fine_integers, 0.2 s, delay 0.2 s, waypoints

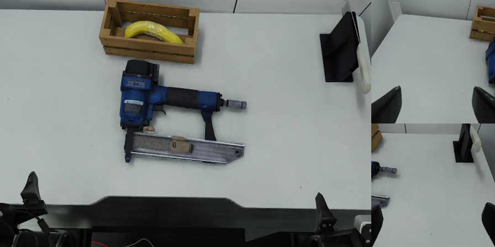R 100 -298 253, 86 3 -51, 5 -100 2, 100. L 117 339 267, 82 15 -54, 19 -98 1, 72. Camera 35 17 920, 30 0 -95, 2 -100 1
9974,-29827,25344,-27202,-824,-15605,9980,11740,33919,26667,-26770,-2666,-14570,7207

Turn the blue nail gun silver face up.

9974,-29827,25344,-27202,-824,-15605,9980,19850,29085,31409,-27277,5176,-11135,7070
